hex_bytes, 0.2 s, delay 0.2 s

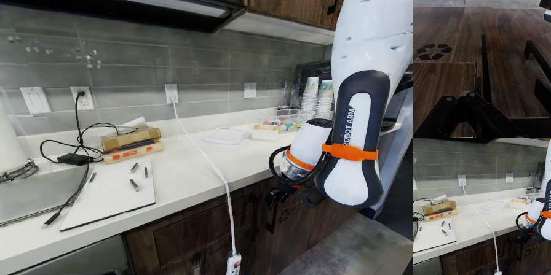R 247 420 446, -13 96 24, -90 -1 -44, 66. Camera 286, -1 32 95, 100 3 0

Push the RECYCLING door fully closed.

83E7FC7DA8027F67F800B
